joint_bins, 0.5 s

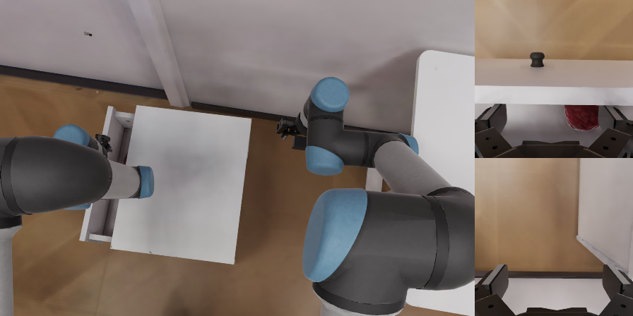R joints -176 -24 82 -145 -86 182, 669 -47 -165, -6 7 -100, -4 100 7, 85. L joints -169 -12 94 -172 -90 -80, 534 497 -300, 0 0 -100, 100 4 0, 85. Camera 320 69 989, 23 4 -97, 16 -99 0

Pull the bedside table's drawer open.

128 128 128 128 128 128 254 136 129 122 133 128 136 255
